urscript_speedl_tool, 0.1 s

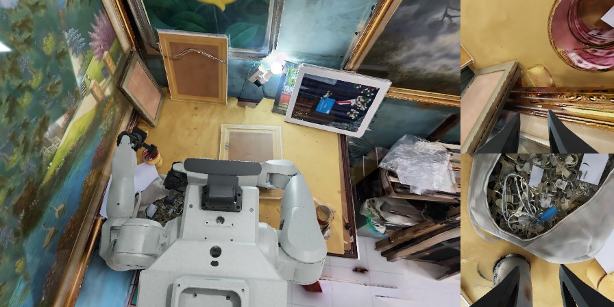R -241 1173 465, -19 98 4, -95 -19 26, 38. L -440 1149 727, -3 82 57, -53 47 -70, 27. Camera 1325, 1 87 49, 100 -1 0

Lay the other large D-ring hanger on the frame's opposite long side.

speedl(in_tool([0.123, 0.025, 0.081, 0.34, 0.04, 0.21]), a=5) # right
rq_move(146) # right
speedl(in_tool([0.000, 0.000, 0.000, 0.00, 0.00, 0.00]), a=5) # left
rq_move(176) # left
